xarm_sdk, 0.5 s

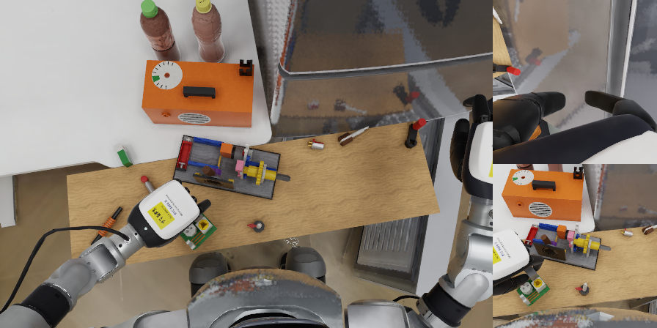R 318 -362 281, 80 -5 -60, 60 0 80, 23, tips -19 103 187, -19 139 195, -18 100 111, -38 101 108, -57 106 101. L 186 127 89, 3 -33 -94, 61 -74 28, 19, tips 10 104 188, 12 139 193, 12 102 112, 31 108 109, 49 113 101. Camera 117 22 891, 21 -1 -98, -5 -100 0
right.set_servo_cartesian([318.3, -362.2, 281.2, 127.2, 1.8, 87.8])
right.set_gripper_position(187)
right.move_thumb(-18.8, 103.0, 186.6)
right.move_index(-18.6, 139.1, 194.5)
right.move_middle(-18.2, 100.4, 110.6)
right.move_ring(-37.6, 101.2, 107.5)
right.move_little(-56.7, 105.7, 101.2)
left.set_servo_cartesian([185.7, 127.5, 89.5, 163.8, 10.2, 36.4])
left.set_gripper_position(159)
left.move_thumb(9.8, 103.6, 188.1)
left.move_index(11.6, 139.0, 193.4)
left.move_middle(12.3, 102.3, 112.4)
left.move_ring(31.4, 108.0, 109.2)
left.move_little(49.5, 113.3, 101.2)

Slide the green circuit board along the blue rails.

right.set_servo_cartesian([318.1, -362.3, 281.2, 127.2, 1.8, 87.8])
right.set_gripper_position(220)
right.move_thumb(-18.8, 103.5, 186.3)
right.move_index(-18.4, 138.2, 194.1)
right.move_middle(-18.3, 100.3, 110.8)
right.move_ring(-37.6, 101.3, 107.4)
right.move_little(-56.8, 105.6, 101.4)
left.set_servo_cartesian([194.6, 135.0, 93.5, 162.0, 8.7, 59.1])
left.set_gripper_position(0)
left.move_thumb(9.8, 103.5, 188.1)
left.move_index(11.6, 138.7, 193.2)
left.move_middle(12.3, 102.3, 112.3)
